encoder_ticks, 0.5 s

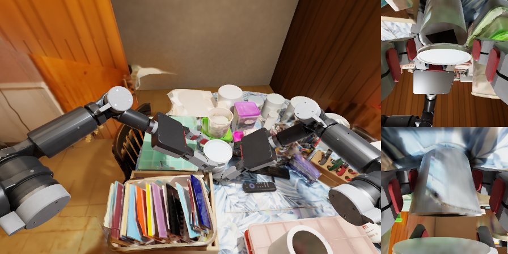R joints -44 94 -110 41 54 -71 -77, 518 -119 29, 9 69 -71, -99 14 1, 87. L joints -147 -113 127 -31 -59 57 -124, 517 -83 129, 9 -74 -66, 99 10 2, 100. Torso joints 53. Base. Camera 77 -4 730, 70 -1 -71, -1 -100 -1
1553,3114,801,2510,2668,1238,1177,87,376,767,3498,1690,1379,2696,641,100,53,0,0,2048

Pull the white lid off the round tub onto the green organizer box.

1563,3117,801,2474,2680,1256,1152,77,367,758,3486,1738,1376,2685,677,88,56,0,0,2048
